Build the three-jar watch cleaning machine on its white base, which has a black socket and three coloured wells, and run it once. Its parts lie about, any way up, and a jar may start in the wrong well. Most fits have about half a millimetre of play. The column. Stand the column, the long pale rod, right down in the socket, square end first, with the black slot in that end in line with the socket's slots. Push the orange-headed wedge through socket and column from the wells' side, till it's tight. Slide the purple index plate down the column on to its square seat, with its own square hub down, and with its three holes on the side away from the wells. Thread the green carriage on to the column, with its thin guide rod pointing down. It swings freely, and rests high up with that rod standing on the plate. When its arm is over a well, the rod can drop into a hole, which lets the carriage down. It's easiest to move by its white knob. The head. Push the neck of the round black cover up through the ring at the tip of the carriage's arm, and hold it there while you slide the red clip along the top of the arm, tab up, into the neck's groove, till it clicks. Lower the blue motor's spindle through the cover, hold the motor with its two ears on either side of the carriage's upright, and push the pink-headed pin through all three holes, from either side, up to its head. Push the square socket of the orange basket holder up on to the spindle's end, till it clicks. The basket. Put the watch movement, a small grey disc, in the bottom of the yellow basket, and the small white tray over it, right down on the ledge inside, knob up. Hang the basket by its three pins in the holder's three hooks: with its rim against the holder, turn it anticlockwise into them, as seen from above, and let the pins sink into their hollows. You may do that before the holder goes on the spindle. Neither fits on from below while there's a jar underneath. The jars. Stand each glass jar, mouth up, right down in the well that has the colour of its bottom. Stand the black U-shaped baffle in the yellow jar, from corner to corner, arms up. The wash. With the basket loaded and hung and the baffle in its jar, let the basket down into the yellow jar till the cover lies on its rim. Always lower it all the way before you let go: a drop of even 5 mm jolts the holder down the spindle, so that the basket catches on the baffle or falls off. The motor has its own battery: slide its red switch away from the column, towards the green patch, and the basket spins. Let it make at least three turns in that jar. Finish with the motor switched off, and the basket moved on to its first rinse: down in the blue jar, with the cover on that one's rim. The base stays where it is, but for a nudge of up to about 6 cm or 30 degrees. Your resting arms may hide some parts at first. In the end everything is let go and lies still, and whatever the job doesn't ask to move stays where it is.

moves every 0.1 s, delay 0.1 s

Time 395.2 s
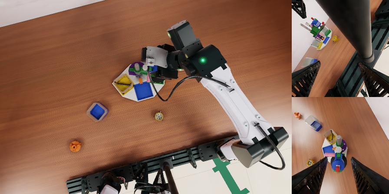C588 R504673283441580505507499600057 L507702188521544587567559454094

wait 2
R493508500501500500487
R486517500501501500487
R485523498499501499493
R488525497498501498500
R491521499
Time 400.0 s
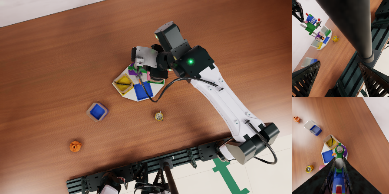C588 R495673284440580505507499600018 L507702188521544587567559454094

R492435503508496511500
R492440503508496511500
R493445503508496511500
R493453503508497511500
R494458503508497511500
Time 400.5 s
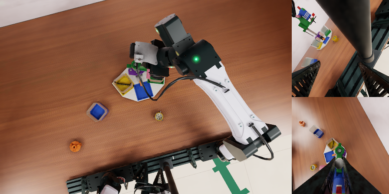C588 R495663284439579505507499600018 L507702188521544587567559454094

R494462503507497511500
R494462503507497510500
R494461499507504511500
R494460495508512511500
R496460494507519511500
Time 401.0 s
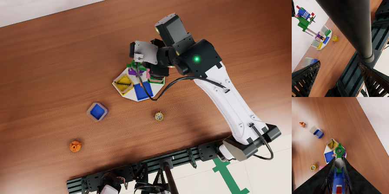C588 R495662284438578507509499600018 L507702188521544587567559454094

R498460494507524509500
R499460495506523509500
R500460496505521509500
R500460497506517509500
R501460498506514509500
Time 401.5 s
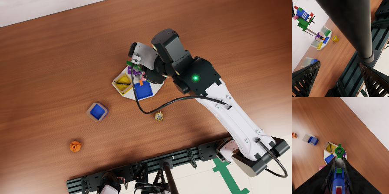C588 R493662284441577524535497594018 L507702188521544587567559454094

R501460498507509509500
R501460499507505509500
R501464499508503508500
R501468499508502508500
R500472499508501508500
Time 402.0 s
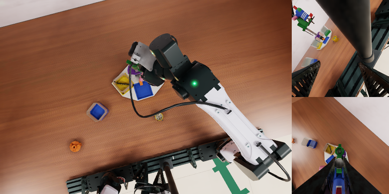C588 R493662283443577529543499590018 L507702188521544587567559454094

R500475500508501507500
R502485499506501504500
R504494498504501502500
R505497496502501500500
R507495495501501499500
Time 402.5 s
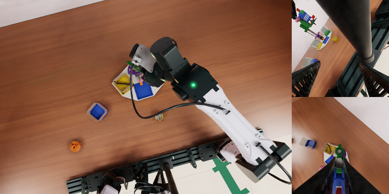C588 R493665283443577529544499590018 L507702188521544587567559454094

R505490496
R505489496
R505496497500501499500
R506503497499501498500
R506502498
R506502497
R506502497
R506502497
R506502497
R506502497
R505502498
R504501499
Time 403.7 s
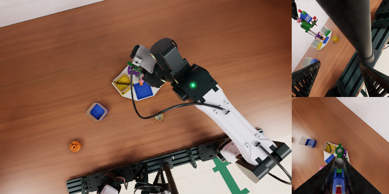C588 R494666283443577529544499590018 L507702188521544587567559454094

R503500499
R503500499
R503501499
R503500499
R503500499
R503500499
R503500499
R503500500
R502500500
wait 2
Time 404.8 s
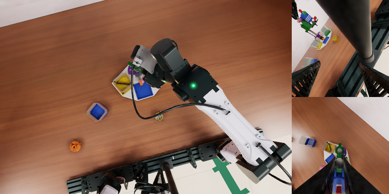C588 R495666282444578529545499589018 L507702188521544587567559454094

R494478506504498504500
R487455512509496509500
R486453512509496509500
R485453511510496510500
R486454509510496510500
R486453509510496510500
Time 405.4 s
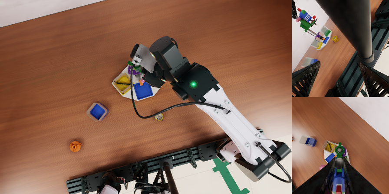C588 R495665283446579528544499590018 L507702188521544587567559454094

R487453506510504511500
R488455502509512512500
R490457503508521512500
R492457501508526512500
R491458505507530512500
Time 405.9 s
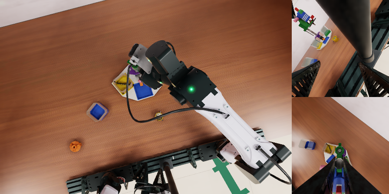C588 R493663282449579535555498584018 L507702188521544587567559454094

R489459508506532513500
R489460508506532513500
R489460508506533513500
R489462509506533513500
R490468510505534512500
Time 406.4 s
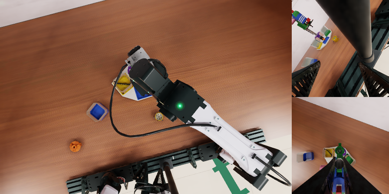C588 R492661281465578551581498559018 L507702188521544587567559454094

R490472510505534512500
R490472511506534512500
R490472511507534512500
R491473510507534511500
R493474511508531511500
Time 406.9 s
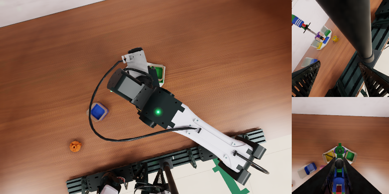C588 R491661281487580559597498524018 L507702188521544587567559454094

R494475511509527510500
R495475511510521510500
R495475511510517509500
R497476509510511508500
R499478508510507508500
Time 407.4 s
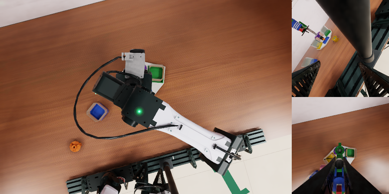C588 R491661281502579561600500497018 L507702188521544587567559454094

R500480508510505507500
R500484507509503506500
R500492505506503504500
R500500504503502502500
R499504503501502501500
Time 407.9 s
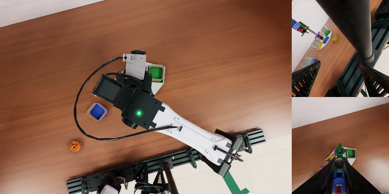C588 R491661282502577563600502494018 L507702188521544587567559454094

R499509501499501500500
R498508501
R497505501
R495509501499500499500
R494514501498499498500
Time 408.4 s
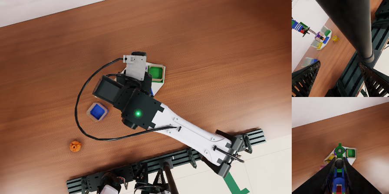C588 R491663281503577563600502494018 L507702188521544587567559454094

R494513501
R495512502
R495510502
R495509502
R495508502
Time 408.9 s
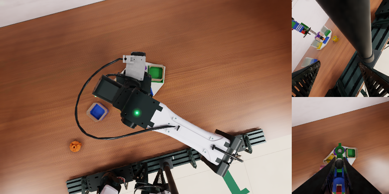C588 R491664281503578563600501494018 L507702188521544587567559454094

R495508502
R495508502
R495507501
R496507501
R496503501
R497501501
R497500501
